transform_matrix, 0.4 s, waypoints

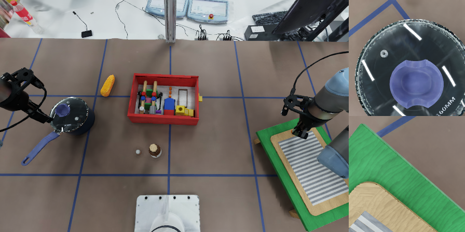R 367 -524 155, -13 -22 -97, 86 -51 0, 20. L 426 482 187, 0 0 -100, -62 -78 0, 82. Camera 188 -20 788, 36 -1 -93, 0 -100 1
right matrix: 0.495 0.859 -0.130 0.367 0.831 -0.512 -0.217 -0.524 -0.254 0.000 -0.967 0.155; gripper: 0.020
left matrix: 0.785 -0.620 0.001 0.426 -0.620 -0.785 -0.003 0.482 0.002 0.002 -1.000 0.187; gripper: 0.082

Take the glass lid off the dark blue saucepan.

right matrix: 0.495 0.859 -0.129 0.367 0.831 -0.512 -0.218 -0.524 -0.253 0.001 -0.967 0.155; gripper: 0.000
left matrix: 0.784 -0.620 -0.001 0.463 -0.620 -0.784 0.000 0.452 -0.001 0.000 -1.000 0.158
